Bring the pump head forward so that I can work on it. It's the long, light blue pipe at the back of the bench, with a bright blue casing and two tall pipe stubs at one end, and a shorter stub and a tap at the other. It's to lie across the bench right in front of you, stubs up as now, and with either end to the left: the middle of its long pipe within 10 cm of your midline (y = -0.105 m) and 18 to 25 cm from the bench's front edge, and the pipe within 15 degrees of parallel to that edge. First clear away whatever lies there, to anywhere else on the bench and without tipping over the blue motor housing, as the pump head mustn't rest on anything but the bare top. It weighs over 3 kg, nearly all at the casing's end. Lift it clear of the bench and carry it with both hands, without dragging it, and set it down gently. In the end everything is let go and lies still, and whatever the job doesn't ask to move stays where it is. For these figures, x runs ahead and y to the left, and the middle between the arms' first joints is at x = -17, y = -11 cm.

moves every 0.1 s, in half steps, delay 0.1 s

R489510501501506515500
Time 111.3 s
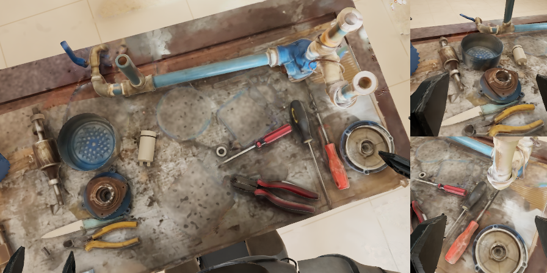C579 R579647278439557555569505572080e592639215 L432651230508527596600495493080e449669173

R480520504502512532500
R468530502501516542472
R460532502498514544472
R453538502495516541483e483556482
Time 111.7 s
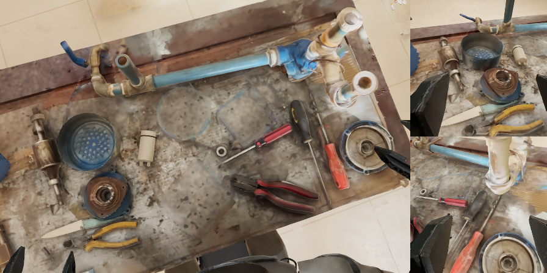C579 R577650279436544563574517565063e591647213 L432651230508527596600495493080e449669173

R448542504494518538500e476562484
R440552504490520524500
R434558504487524508500
R439556501484520497500
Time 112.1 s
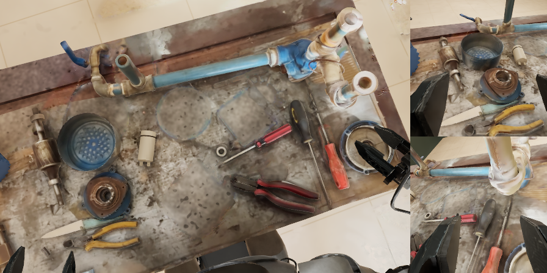C579 R570658281439533572579533552053e587659211 L432651230508527596600495493080e449669173

R446550499485516481500
R454544498485516468500e492514510
R459542497486514458500e503500511
R458538495486510458500
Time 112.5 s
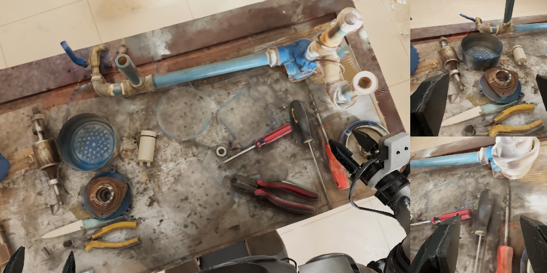C579 R564666282452543577588529538053e582666213 L432651230508527596600495493080e449669173

R463534498489508456500
R463532496489506456500e530454504
R467530498491504461500e534444500
R468526500494504473500
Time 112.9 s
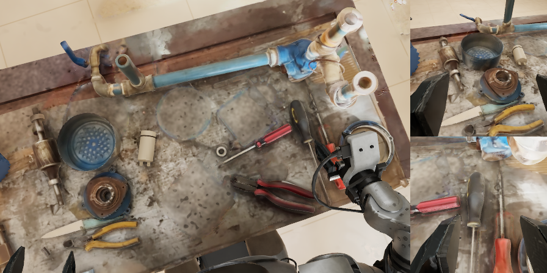C579 R560673282477560576596501529053e585662215 L432651230508527596600495493080e449669173

R474520502497504482500
R482516498495502488500
R486514498496500492500e510476509
R487514500497500495500e509478505
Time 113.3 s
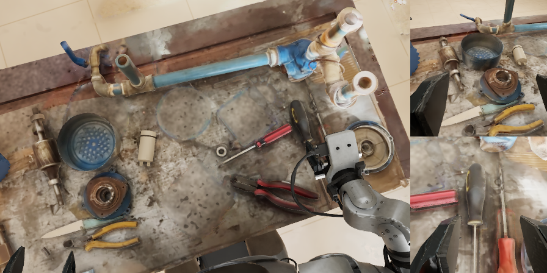C579 R557676282487564576596489526053e589656217 L432651230508527596600495493080e449669173

R489512503499500496500
R492510506502500494500
R492512504500500494500
R493508502
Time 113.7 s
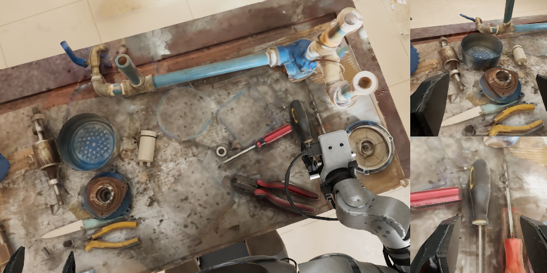C579 R555678283489565575596487525053e589654218 L432651230508527596600495493080e449669173

R496504501
Re504488499
Re504488499
R496500501
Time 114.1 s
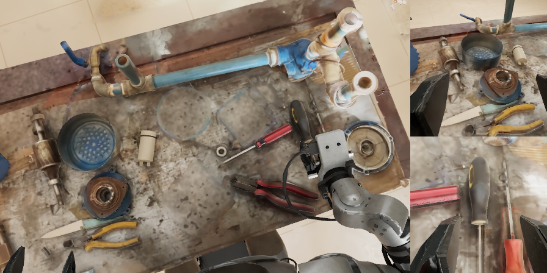C579 R556679283491566575596485525053e590653218 L432651230508527596600495493080e449669173

R494498500
R496500499
hold
hold
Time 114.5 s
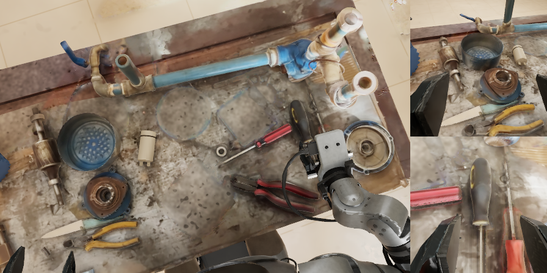C579 R555679283490566575596485525053e590653218 L432651230508527596600495493080e449669173

hold
L499500502e500500500
L501502509500502500500e497500503
L503502518499504502500e496502507
L508502528501508503500e492502512
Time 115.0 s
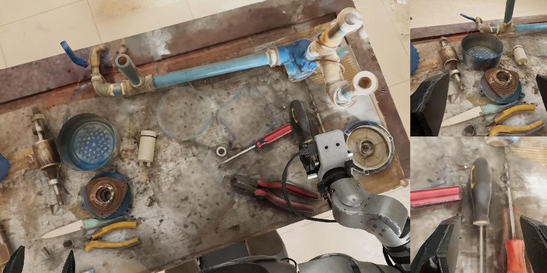C579 R555679283490566575596485525053e590653218 L432651231508527596600495493080e449669173

L511504537501510504500e488502517
L514504547502514507500e487502521
L518504554502516507500e484500524
L524502562504518508500e483500526
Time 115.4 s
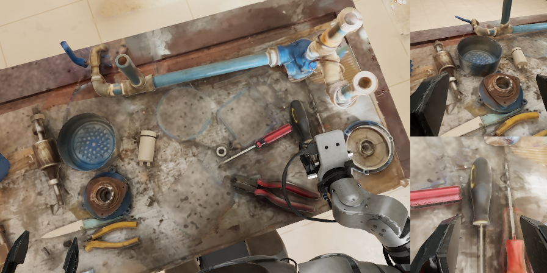C579 R555679283490566575596485525053e590653218 L433652236511527596599496489080e448670175

L530500569504518508500e480500529
L537500573506518508500e481498534
L545498576506520508500e479498537
L553496576508520509500e479496537
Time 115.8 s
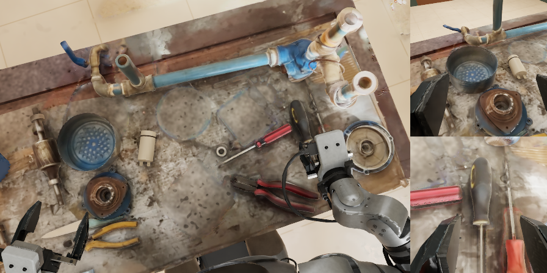C579 R555679283490566575596485525053e590653218 L438652249520525595598501479080e444670182

L559492576508520507500e479492539
L564492574509518505500e480492542
L571494572507518504500e479490544
L575496566506516502500e482486543
